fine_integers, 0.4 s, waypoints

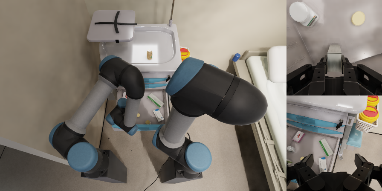R 420 -233 74, 60 16 -79, 26 -97 0, 85. L 385 131 -309, 0 0 -100, -36 -93 0, 24. Camera -123 -28 938, 51 2 -86, 0 -100 -2
41995,-23279,7435,-28666,-3784,-9924,8463,38520,13139,-30882,-30852,5734,49,2432

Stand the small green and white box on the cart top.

41991,-23275,7435,-28668,-3789,-9945,8498,38709,12998,-30322,-30832,5753,-17,22
